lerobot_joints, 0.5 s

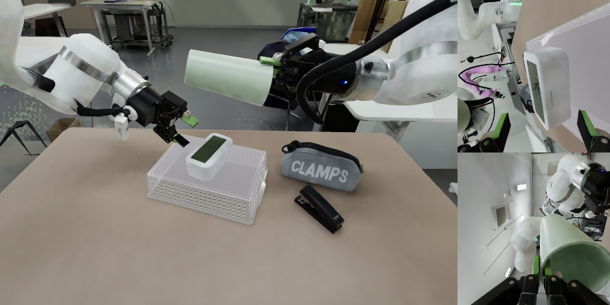R joints 49 0 -40 -129 101 90 -39, 486 -63 336, -2 99 14, -1 14 -99, 4. L joints -17 23 10 -103 -62 92 -131, 521 99 139, -39 -80 -45, 28 37 -89, 83. Camera 20 10 484, 78 -1 -62, 0 -100 2
{"right_j1.pos": 48.9, "right_j2.pos": 0.2, "right_j3.pos": -39.9, "right_j4.pos": -129.3, "right_j5.pos": 100.7, "right_j6.pos": 90.2, "right_j7.pos": -39.2, "right_grip.pos": 5, "left_j1.pos": -17.4, "left_j2.pos": 23.5, "left_j3.pos": 10.3, "left_j4.pos": -103.3, "left_j5.pos": -61.9, "left_j6.pos": 91.7, "left_j7.pos": -131.2, "left_grip.pos": 100}

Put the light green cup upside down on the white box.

{"right_j1.pos": 48.9, "right_j2.pos": 0.2, "right_j3.pos": -39.9, "right_j4.pos": -129.3, "right_j5.pos": 100.7, "right_j6.pos": 90.3, "right_j7.pos": -39.2, "right_grip.pos": 0, "left_j1.pos": -15.3, "left_j2.pos": 18.3, "left_j3.pos": 10.8, "left_j4.pos": -108.5, "left_j5.pos": -65.2, "left_j6.pos": 92.5, "left_j7.pos": -124.1, "left_grip.pos": 100}
